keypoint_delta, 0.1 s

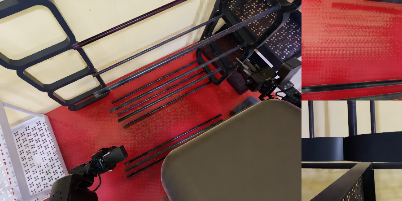R 332 593 325, -45 25 85, 89 4 46, 23. L -146 799 -4, 32 91 28, 44 11 -89, 27. Camera 848, 0 96 28, 100 0 0

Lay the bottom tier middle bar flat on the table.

R500500500520501511479499489 L479498534504500494500501502
